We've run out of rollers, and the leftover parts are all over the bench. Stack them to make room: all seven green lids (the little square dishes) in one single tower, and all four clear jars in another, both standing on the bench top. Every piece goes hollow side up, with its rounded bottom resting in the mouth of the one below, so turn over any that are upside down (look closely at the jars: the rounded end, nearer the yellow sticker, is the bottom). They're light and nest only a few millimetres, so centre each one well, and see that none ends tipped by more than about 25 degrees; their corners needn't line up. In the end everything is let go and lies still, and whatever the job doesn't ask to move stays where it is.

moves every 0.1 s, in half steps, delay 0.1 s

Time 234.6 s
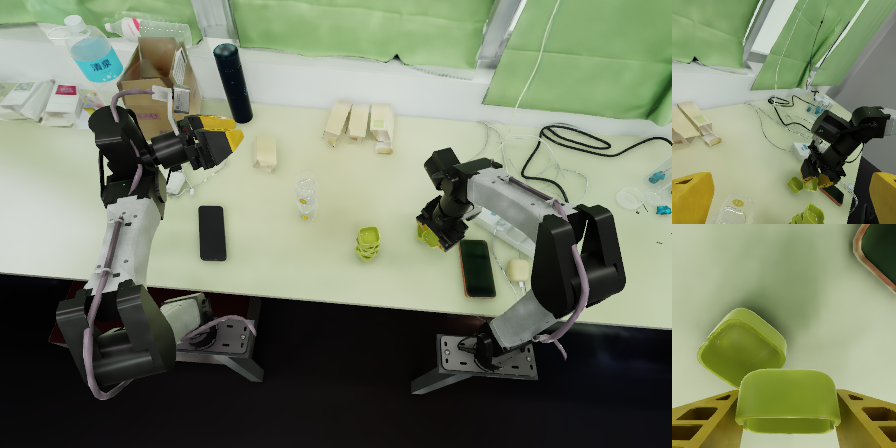C562 R559704351498600496560498420044 L456630369589495545535446424079

R490514454477480523490
R488518467481482519490
R493522474485486515490
R493526478485490513490
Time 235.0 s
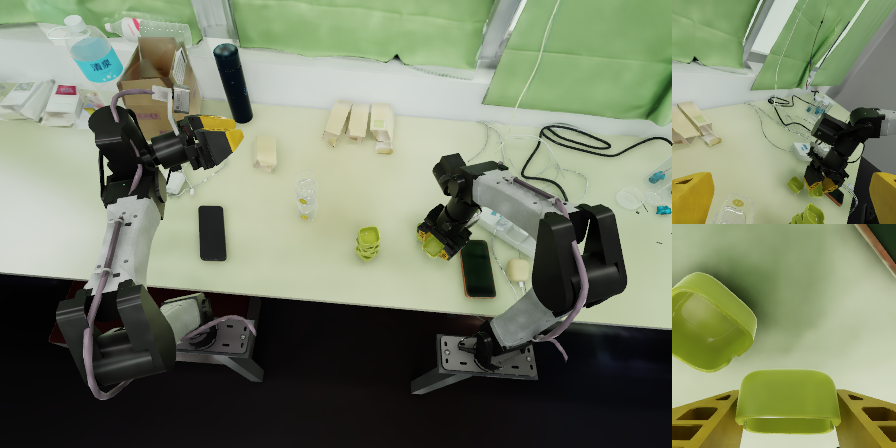C562 R559706345489598486568497426044 L456630369589495545535446424079

R495522482487492511490
R495518486488494509490
R495518490492496506490
R498520492494498504490
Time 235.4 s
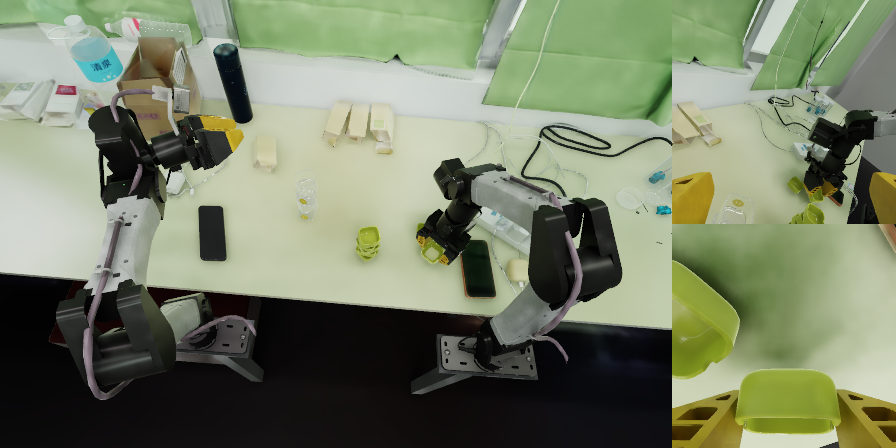C562 R559708342485597480571496429044 L456630369589495545535446424079

R498522492
R498516494
R498510494
R498508496
